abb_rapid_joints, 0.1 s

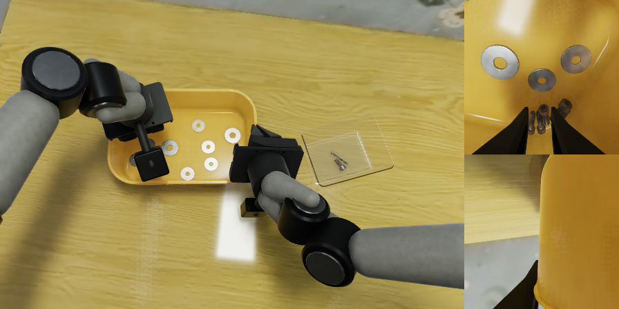R joints -65 20 -111 -90 -76 39 -48, 480 -17 65, 82 6 -57, 3 99 13, 3. L joints -41 30 -42 -70 -60 -49 -64, 508 173 28, 7 2 -100, -29 96 0, 21. Camera 269 68 656, 28 -7 -96, -5 -100 6
T_ROB_R: MoveAbsJ [-64.8,20.2,-111.2,-90.0,-76.1,38.9,-47.7], vmax, fine, tool0;
T_ROB_R: g_MoveTo 3.1;
T_ROB_L: MoveAbsJ [-41.0,30.0,-41.9,-69.8,-60.5,-48.9,-64.4], vmax, fine, tool0;
T_ROB_L: g_MoveTo 20.6;

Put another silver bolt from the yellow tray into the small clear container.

T_ROB_R: MoveAbsJ [-64.8,20.2,-111.3,-90.1,-75.9,38.6,-47.9], vmax, fine, tool0;
T_ROB_R: g_MoveTo 0.0;
T_ROB_L: MoveAbsJ [-40.7,29.3,-41.9,-68.9,-61.3,-48.4,-64.2], vmax, fine, tool0;
T_ROB_L: g_MoveTo 21.9;
